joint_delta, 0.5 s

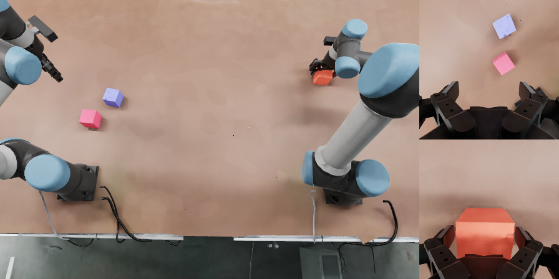R joints -192 -73 122 -139 -90 -8, 497 -503 32, 0 0 -100, -8 -100 0, 85. L joints -204 -116 116 -88 -89 17, 328 533 306, -3 4 -100, -65 -76 -1, 85. Camera -158 -18 1060, 32 2 -95, 2 -100 -1

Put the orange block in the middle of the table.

R500505501494500497430
